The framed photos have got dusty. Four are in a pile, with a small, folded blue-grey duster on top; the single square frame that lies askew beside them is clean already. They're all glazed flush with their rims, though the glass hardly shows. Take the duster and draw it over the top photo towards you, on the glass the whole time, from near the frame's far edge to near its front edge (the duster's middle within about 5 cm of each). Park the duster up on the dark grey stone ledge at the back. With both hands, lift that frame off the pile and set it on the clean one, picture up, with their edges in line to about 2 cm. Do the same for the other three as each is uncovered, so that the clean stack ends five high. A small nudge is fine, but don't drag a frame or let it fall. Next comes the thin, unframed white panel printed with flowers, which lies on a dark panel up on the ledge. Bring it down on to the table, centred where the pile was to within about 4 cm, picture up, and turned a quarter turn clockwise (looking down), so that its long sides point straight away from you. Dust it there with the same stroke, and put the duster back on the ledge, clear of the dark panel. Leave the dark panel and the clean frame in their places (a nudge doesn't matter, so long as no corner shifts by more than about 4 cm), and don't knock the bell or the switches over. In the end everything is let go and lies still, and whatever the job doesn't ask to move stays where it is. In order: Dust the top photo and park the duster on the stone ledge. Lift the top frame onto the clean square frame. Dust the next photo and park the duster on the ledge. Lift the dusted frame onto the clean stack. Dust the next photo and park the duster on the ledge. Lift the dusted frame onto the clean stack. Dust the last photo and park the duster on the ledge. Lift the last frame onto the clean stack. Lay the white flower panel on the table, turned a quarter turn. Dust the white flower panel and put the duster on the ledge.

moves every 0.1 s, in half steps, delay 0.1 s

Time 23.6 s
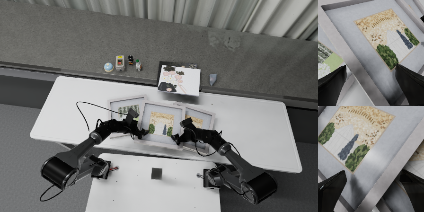C563 R530726318452579537583528547087 L481723327556577530569476432086

R395432569534482509500 L445508485489498493500
R393432570534480509500 L448512485487498491500
R390430569534480512500 L451512486487498491500
R391434574534478512500 L456518490488498489500
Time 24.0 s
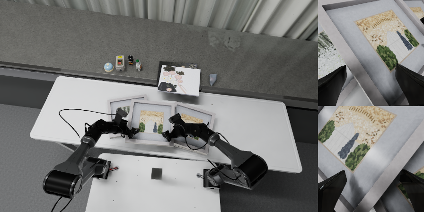C563 R516726324449580531578528556087 L466723329553577535576476439086

R391438574533478515500 L462524493487500487500
R391440574533478515500 L468530494486502485500
R393442574531476516500 L476536499485502484500
R393442574530476514500 L485542502486502481500
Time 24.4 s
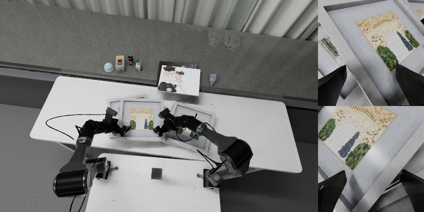C563 R503729332445580525571529564087 L453726333549577541581477446086

R395440569530474514500 L492546503484504479500
R395436566528474515500 L499546503486506478500
R393432563530474517500 L507544503488506474500
R397424553528476518500 L516538499490508473500
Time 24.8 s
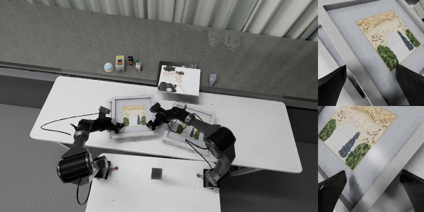C563 R492735343443579521565528571087 L442732339544578545586478454086

R414426536528480515500 L535536488492514472500
R431428518527484513500 L554536478494520468500
R443426503526486515500 L565530468494524471500
R446424496525486517500 L570522465495524473500
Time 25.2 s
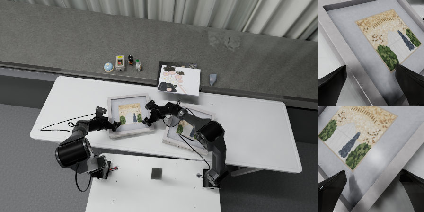C563 R487741349442579518561527575087 L437739342542577548588477459086

R446418496523488518500 L572514464492524472500
R449426494518488517500 L575510462489526471500
R456432490513490513500 L575506457485526472500
R460438490508492509500 L573504454480526472500
